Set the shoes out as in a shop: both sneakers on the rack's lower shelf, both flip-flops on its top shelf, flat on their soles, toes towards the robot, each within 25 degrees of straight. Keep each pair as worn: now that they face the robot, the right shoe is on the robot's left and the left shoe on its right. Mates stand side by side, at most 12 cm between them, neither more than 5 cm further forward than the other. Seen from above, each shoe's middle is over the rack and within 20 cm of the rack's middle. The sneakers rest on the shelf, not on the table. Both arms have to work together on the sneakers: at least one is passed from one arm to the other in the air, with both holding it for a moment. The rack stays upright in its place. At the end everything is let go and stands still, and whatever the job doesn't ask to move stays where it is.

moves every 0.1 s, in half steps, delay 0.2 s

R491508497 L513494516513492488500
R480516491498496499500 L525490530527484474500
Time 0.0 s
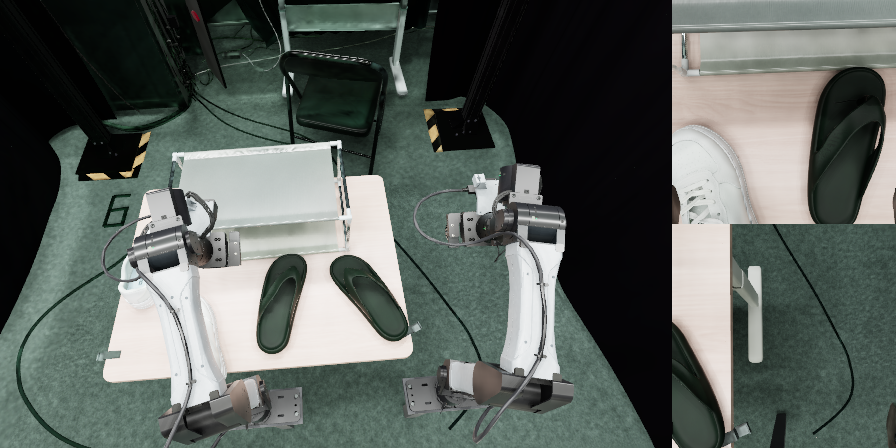C560 R572677349492588546599504510098 L437679335496589544600501508098

R456536473496490499500 L553490536540474449490
R433546456496482499500 L576484536553468432490
R418566432492476497500 L603490522556470412483
R414578420492472497500 L617494511557472397488
R424592411489472496500 L626506493547482387483
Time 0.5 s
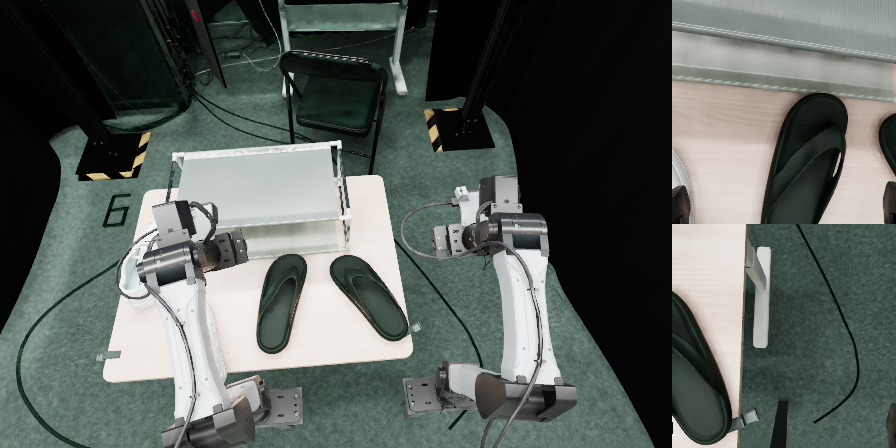C560 R564686344489591540598504519098 L444683338508582556595478520086

R434598408489472494500 L630510483541490381489
R450602405490472492500 L627524467530502383493
R459608402492470493500 L623536455522512387500
R475600410492472493500 L601542450513518407500
R486592421494474494500 L584544450507522424500
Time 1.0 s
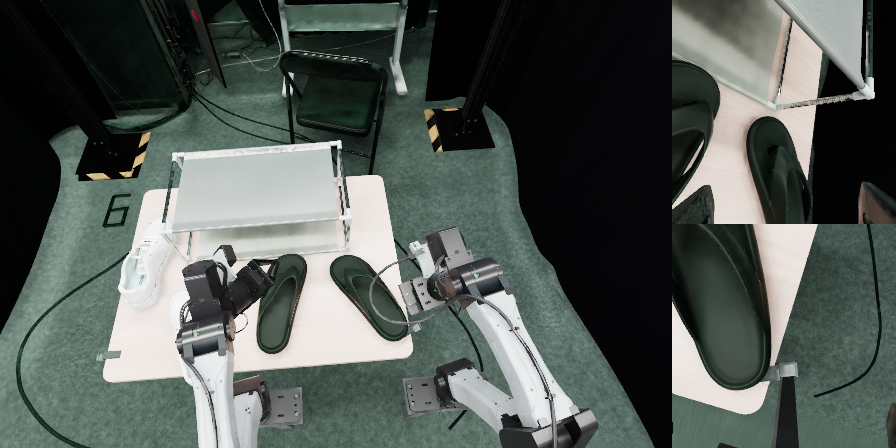C560 R549708323484596525590504543098 L467695331543553573557421523066

R495566445496482494500 L557524466507518447500
R497548461498488495500 L541516475504516465500
R500522483 L524494487507512481500
R500508494 L515482495510508489500
L511480498510506495500
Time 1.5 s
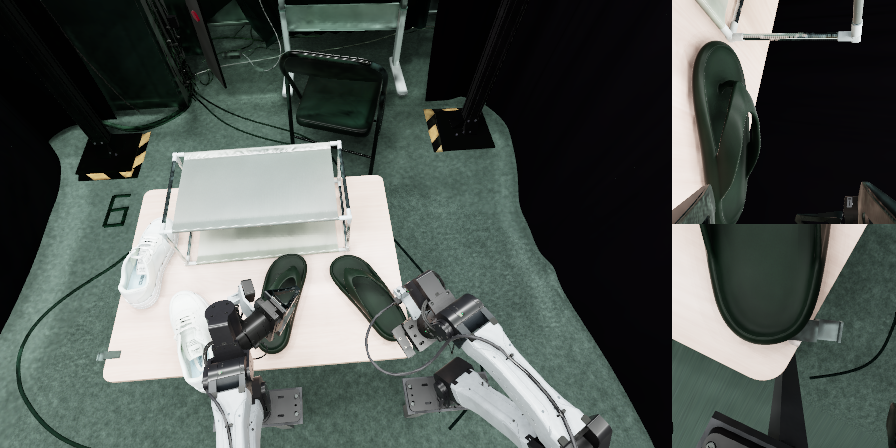C560 R546724308485598516582503558098 L478707322564532569524405522066

L510484497508506496500
L507486498507506498500
L505488498507504498500
L504490499505504498500
L504492499
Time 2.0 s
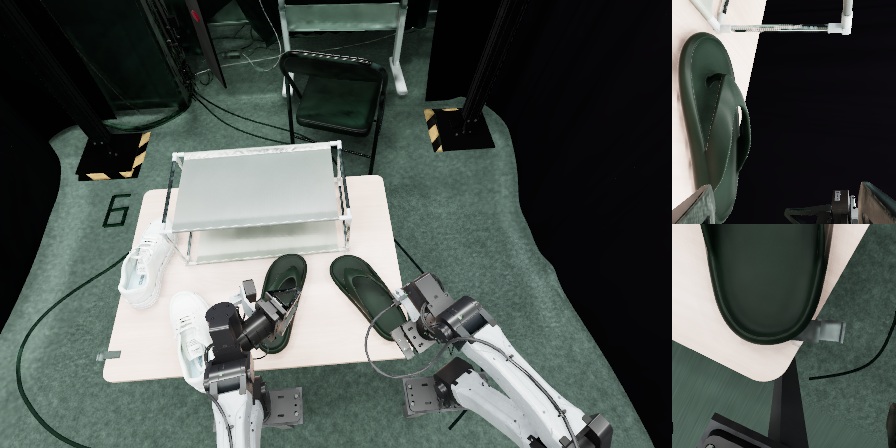C560 R546724308485597517582502557098 L479706322567529569522404519066

R503502499
R503502499
hold
hold
hold
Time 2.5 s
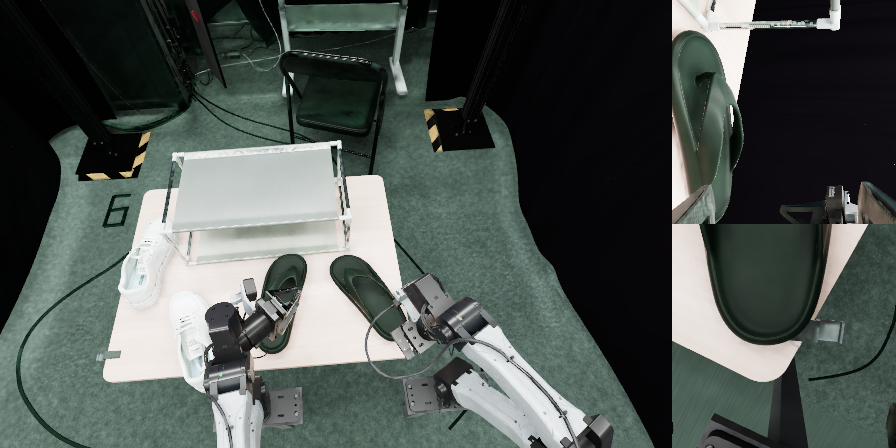C560 R546724308485597518582502557098 L480704321568527568521404516066

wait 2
R490510509502500501500
R479518522503500503500
R472546530499500502500
R464568534497502501500
R467586526491500497500
R469586521489500494500
R468570529489500494500
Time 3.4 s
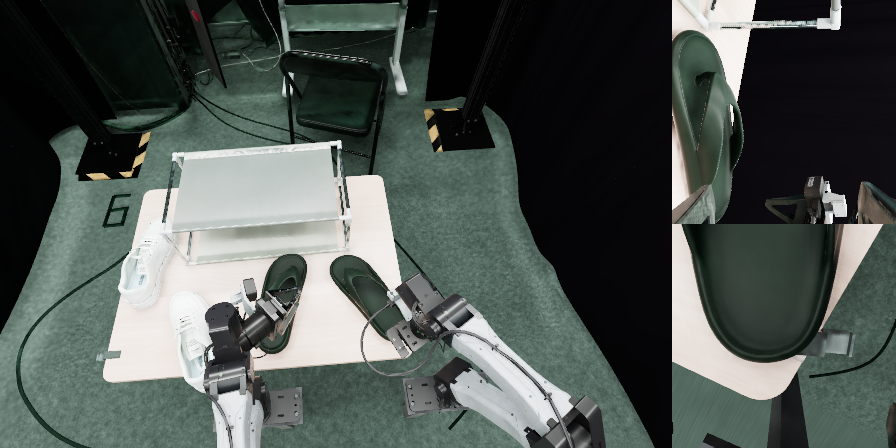C560 R544733309489599513582502557098 L480704321568527568521404516066

R467556533489500494500
R463538542491500495500
R460524545491500495500
R458506546
R462498541502500501500
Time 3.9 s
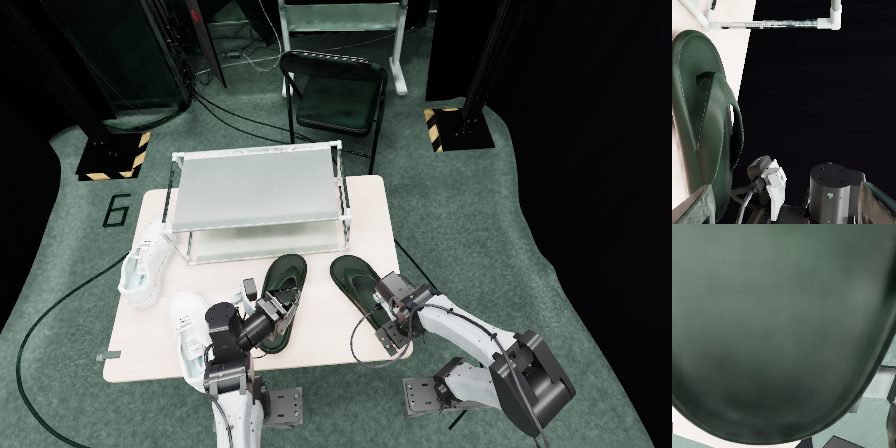C560 R542749311499600498582502558098 L480704321568527568521404517066

R476494525
R484494513
R490494509
R491494507
R491494507
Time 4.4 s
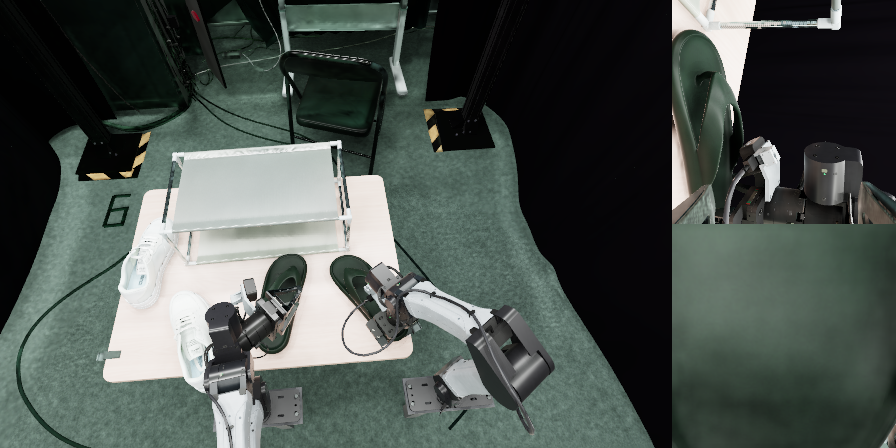C560 R537750316500600497582502558098 L480704321568527568521404517066

R491494507
R494496506
R497498503
R500500500498500499463
R500500500498500499463
R500500500500500500475
R501500498499500502476
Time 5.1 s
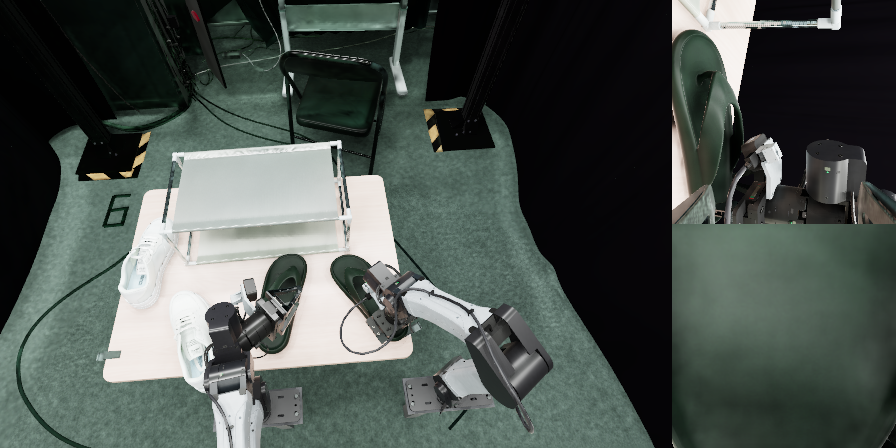C560 R536749317499600498582502558086 L480704321568527568521404517066

R501500498499500502476
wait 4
R505490491500496500490
R508482484500494500490
R509464482500474500490
R507450486501458503490
R498436510503428503490
R486424538502406505490
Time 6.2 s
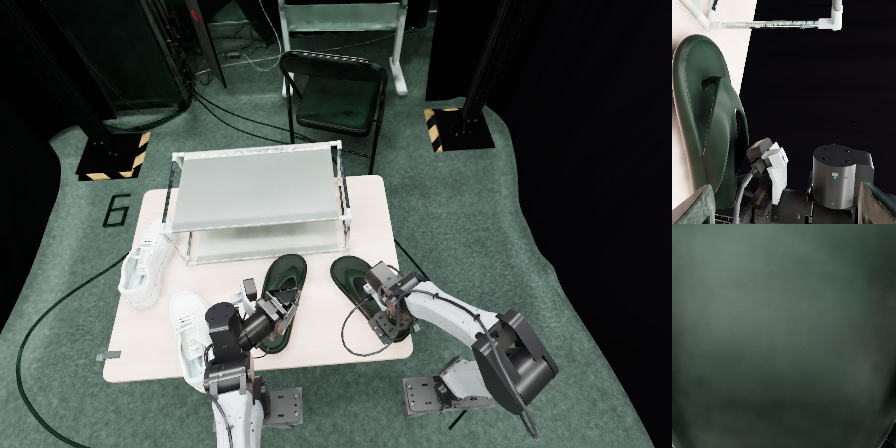C560 R537746316500600498579502561086 L480704321568527568521404517066

R481420576500388506490
R483426600496378505490
R492438614496374505490
R495442618495370507490
R501446615500372511490
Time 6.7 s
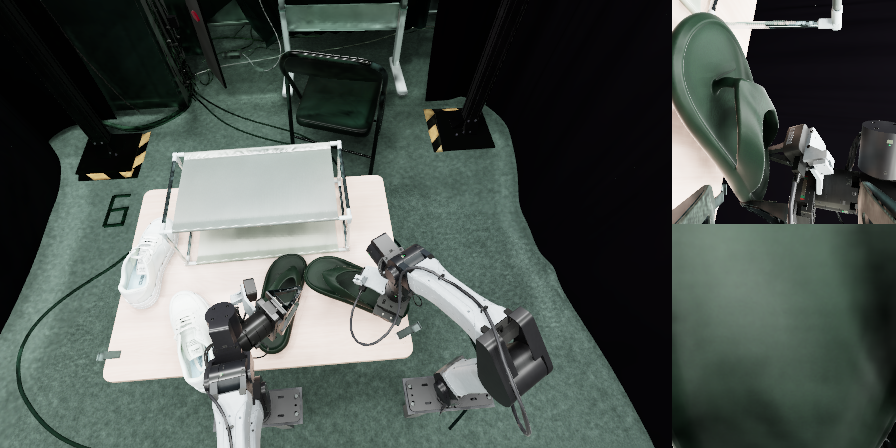C560 R535732329499600499536501593086 L480704321568527568521404517066

R497448614502376513490
R498458593503396514490
R495464577503414514490
R493478542500440511490
R491486524498460510490
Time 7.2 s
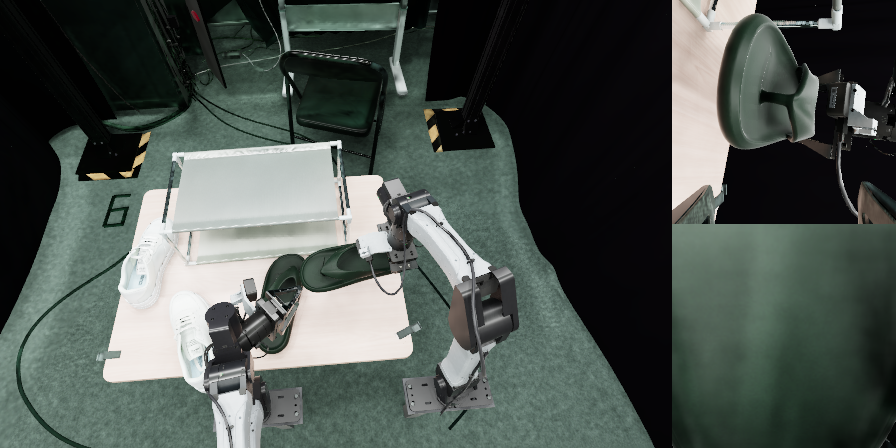C560 R535721356495600503472496596086 L480704321568527568521404517066

R490496503495476507490
R491500497494486506490
R491502495494492506490
R491502495494496506490
R491502495494498506490
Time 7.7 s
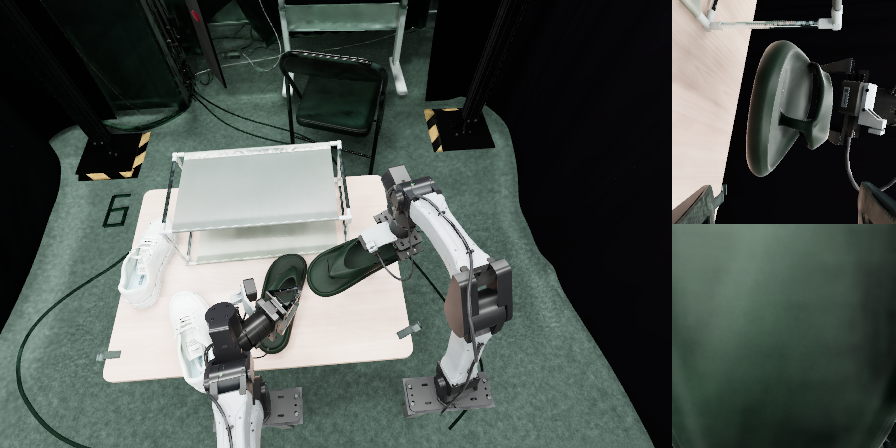C560 R535719361493600504453493588086 L480704321568527568521404517066

R491502495494498506490
R492502497494498506490
R494502498496500505490
R497500497
hold
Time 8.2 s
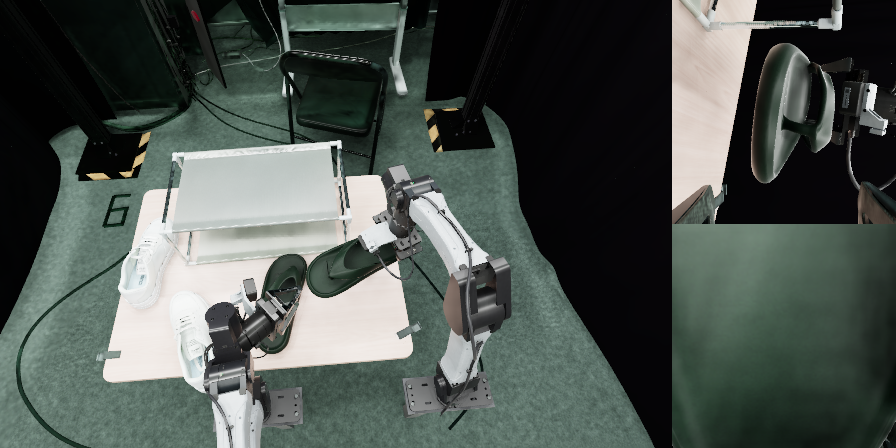C560 R534719361491600502452494588086 L480704321568527568521404517066

hold
hold
hold
L501482515518502504500
L502464529534506506500
L510472542540512506500
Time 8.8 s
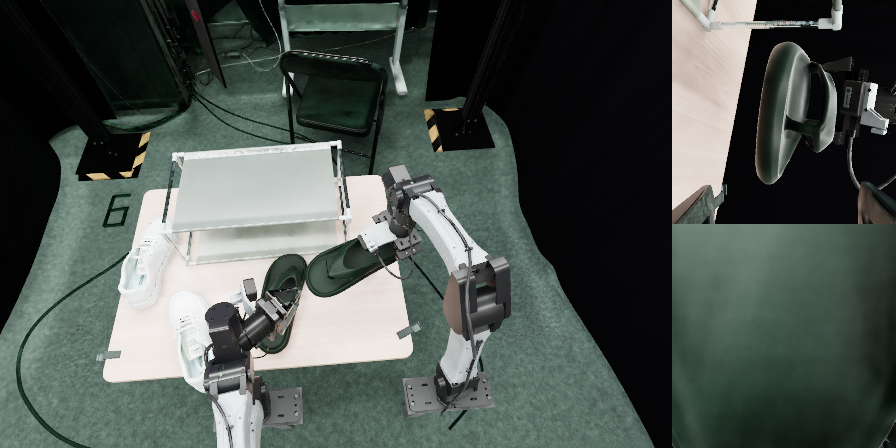C560 R534719360490599501452494588086 L480704322568527568521404517066

L519480547542516507500
L536500543526522503500
L545506535515526501500
L548498532509526499500
L546492532504524499500
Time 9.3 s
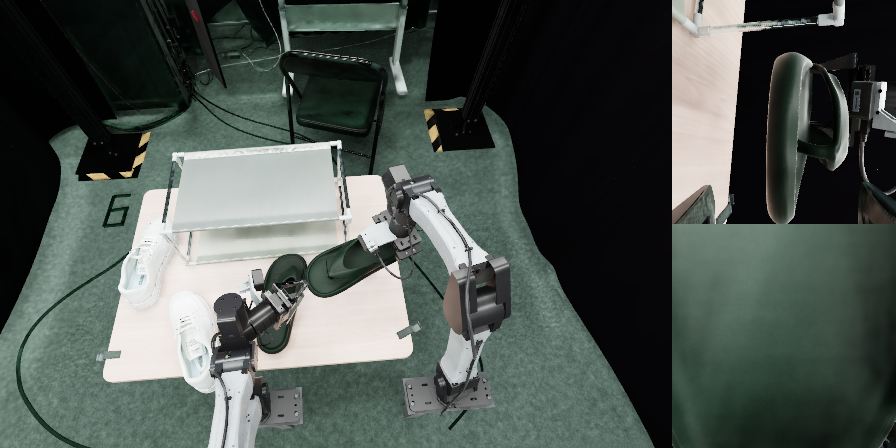C560 R534719360490599501452495588086 L484709328573524564524403509066

L535476526509518499500
L526460527513514498500
L514458520517508500500
L508466514513506498500
L503468510513504498500
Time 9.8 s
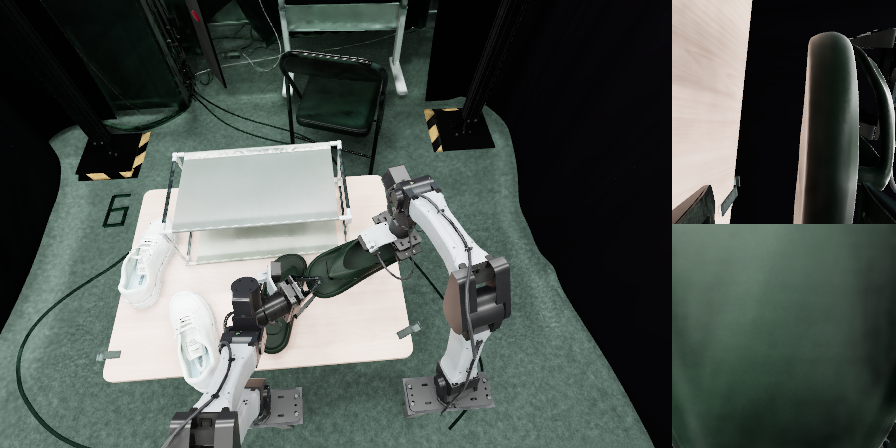C560 R534719360490599500452495588086 L491714331581528552524404513066

L503468510513504498500
L503470510513504498500
L504470508513504498500
L502474507511504500460
L502482505509502499460
L501490503504502499460
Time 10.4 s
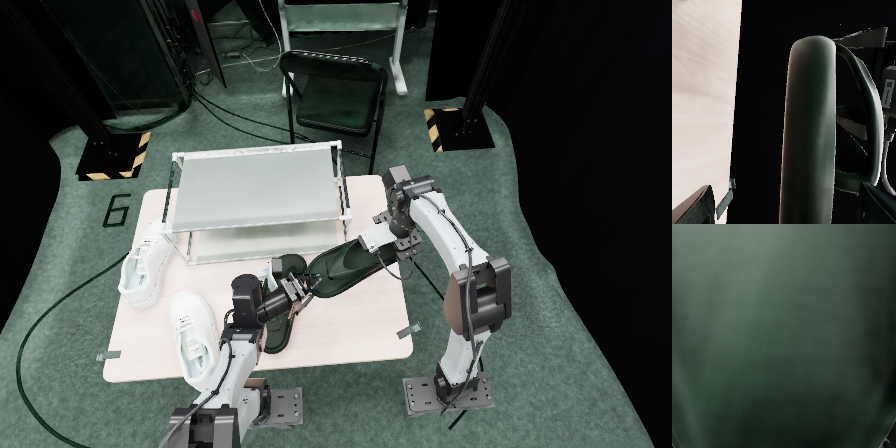C560 R534719360490599501452494588086 L491712332581526552524403510057

L501498498502500501473
L500500500500500500483
L501500498498500499485
L498500499498500499486
L498500499498500499486
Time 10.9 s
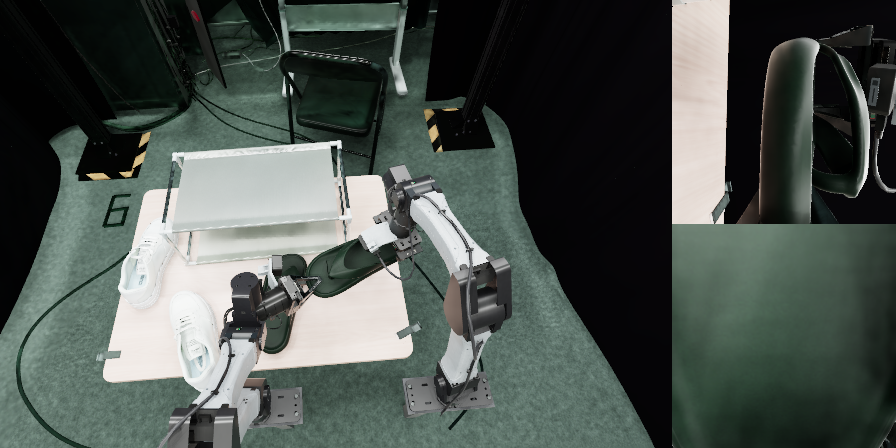C560 R534719360490599501452494588086 L492710333582524552524403506015

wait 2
R501502503500500500514
R499502502500500500513
R499502502500498500511
L502496501
L502492501
L501492503
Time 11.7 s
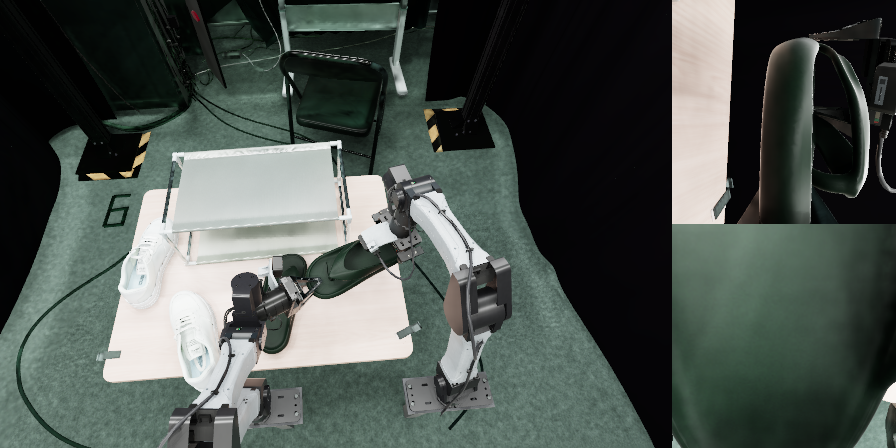C560 R534719360490599501452494588097 L492711332582525551524403509015

R501492504504498501500 L501492503
R501482504508498503500 L501492503
R498458512523494508500 L501492503
R498434518538490514500 L499492504
R495410515559482524500 L499494504
R491398512576478532500 L499496502
R488404491586474544500
R481408482593474555500
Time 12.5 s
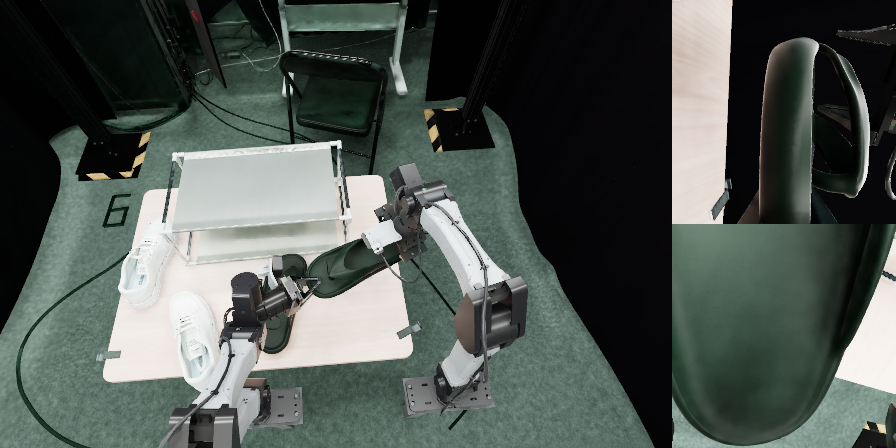C560 R534709360482597519450475583097 L492710332582524551524403508014

R472418471594472568500
R466416466593472579500
R459424460586466587500 L499480496499502491490
R458428453579460588500 L500460494496506482490
R455444448567454580500 L486424503501502473490
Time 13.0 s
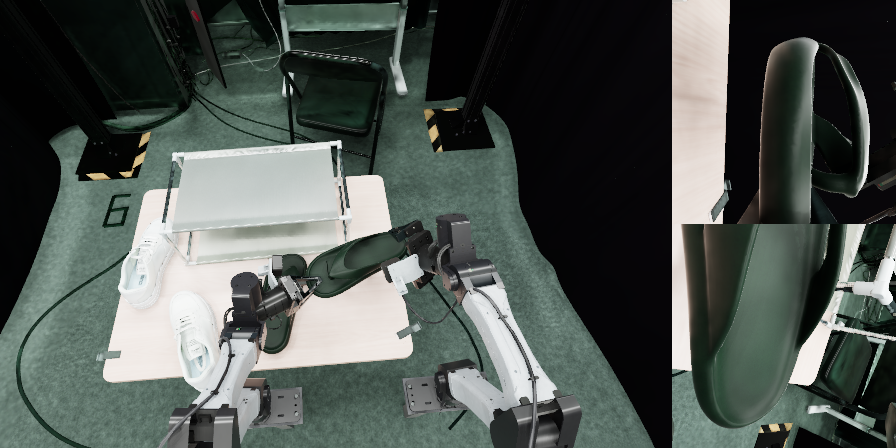C560 R535700348449565557463424553097 L492710332582524551524403507014

R455456441558448568500 L469398516507496470490
R449470447553446547500 L444388537512478473490
R445482452552446532500 L426388552515464476490
R426494463551450512500 L411416568509450480490
R409508469549452501500 L398440580504438482490
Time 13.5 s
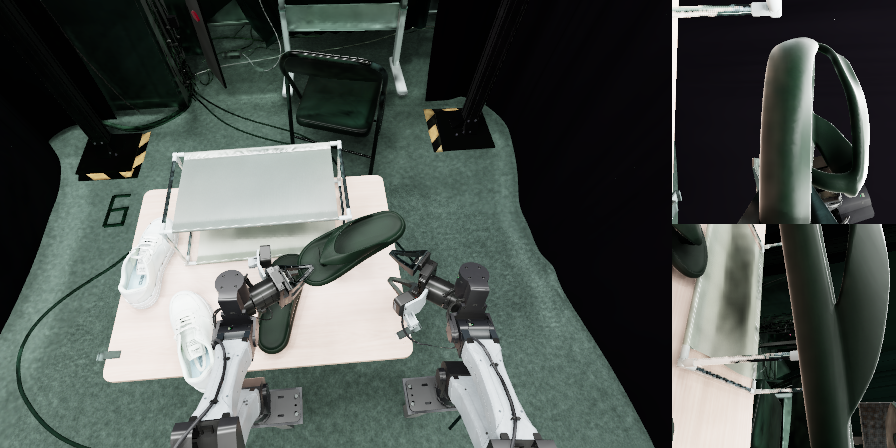C560 R529701337418518555493403522097 L486694335582509556509400502014

R399508474548456492500 L389468589498430487490
R404514482545464489500 L376488595495422490490
R425502490539476491500 L365500591492418493490
R444490501534486493500 L357502582493414495490
R469476514530496498500 L354500568496414499490
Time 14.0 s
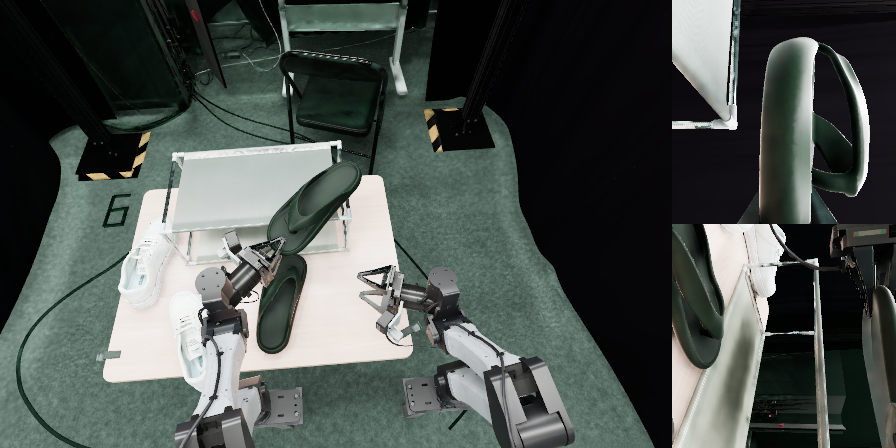C560 R510711328404514525487401507097 L470684349560501580501400500014

R485476518523502502500 L352502555496416499490
R496484518515506501500 L355510541496420499490
R496484516512504502500 L357514529498424499490
R497486514510504502500 L378524519496436501490
R497486514510504502500 L396528511496446501490
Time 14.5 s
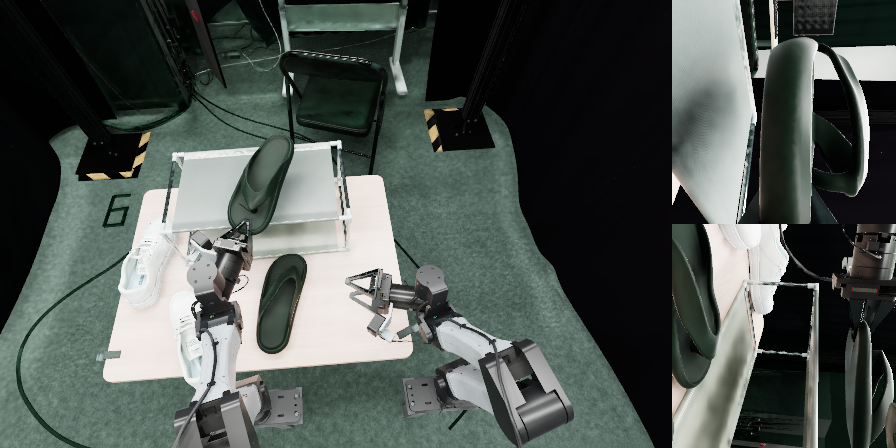C560 R506710327403514521485401497097 L448685361520503598500400503014

R496488511510504502500 L425536507493462502490
R497490509508502501500 L447544504489474502490
R498494506 L463548502487482502490
R501496504 L475552499487486502490
L480550497487488502490
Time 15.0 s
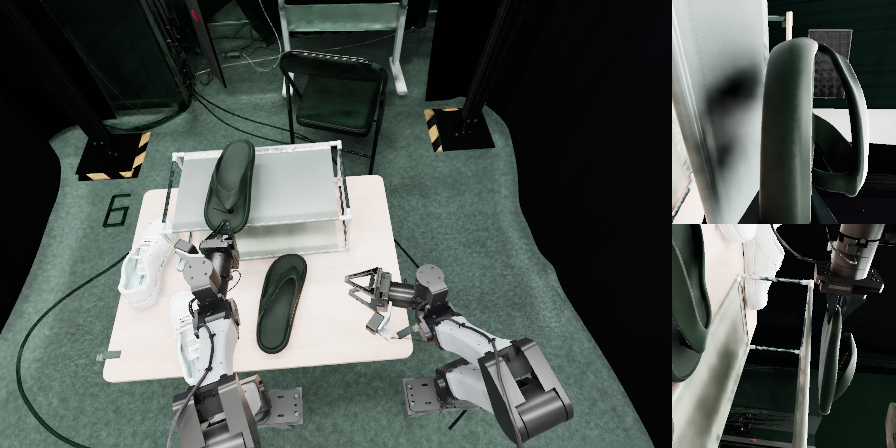C560 R505709329403512523486401493097 L436690364499509600498400508014

L481550495487490502490
L483544494489490502490
L483540494489490500490
L483536494491490501490
L483536494491490501490
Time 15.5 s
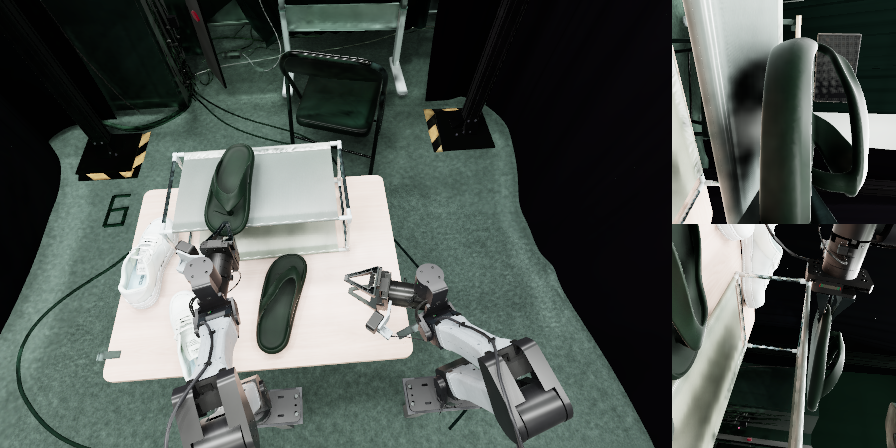C560 R505708329403512523486401491097 L435693365498511599498401511014

L483536494491490501490
L483534494491490501490
L485528495493492502490
L489514496495494502490
L491508497
L494508498
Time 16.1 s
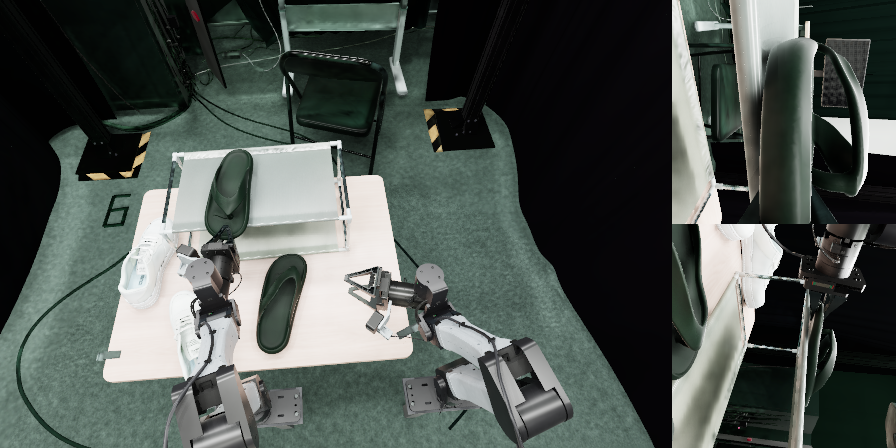C560 R505708329403512523486401491097 L434697364496514599498401514014

L498508499
L501508498
L501508498
L501508498
L501508498
L501508498
L501508498
L500506500
L500506500
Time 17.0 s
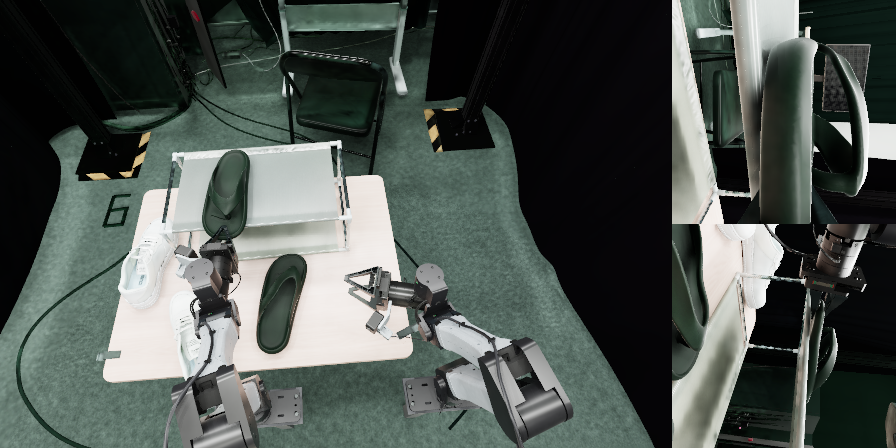C560 R505708329403512523486401492097 L433697364494515599498401514014

L500506500
L501506498
L500506500
L502506501
L502506501
L500506500
R491502501498498499500 L500506500498500499540
R482502502496494499500 L500506500498500499540
R471502504496492499468 L502504501498500499540
R465502502494488498468 L502494501504500501528
R466504500496488499482 L501490503506500502522
R470504502496490499500 L501488503506500502510
R479504499496494499500 L502488494508500503500
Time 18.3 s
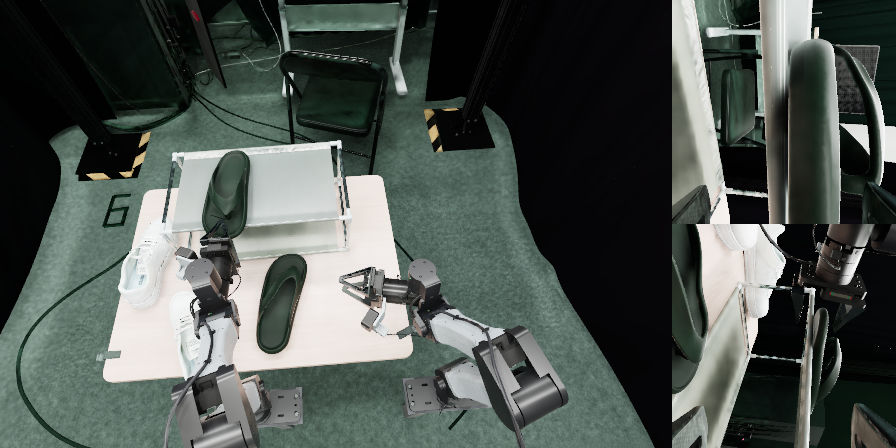C560 R501709330403514518485401493066 L433699364494518598497402518074

R488502498 L504486484508500503500
R494500498 L507498462504498506500
L510502444503498510500
L518526434490502522500
L527556433474508531500
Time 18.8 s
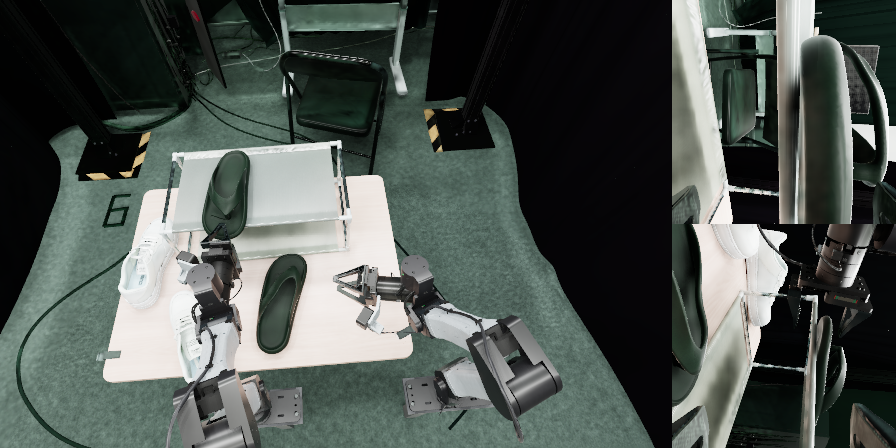C560 R498709330402515516484401494065 L434700360493517598498401517080

L542586443450520544500
L555608450432528552500
L562614448417540559506
L562608442408548565506
L550584427410558567509
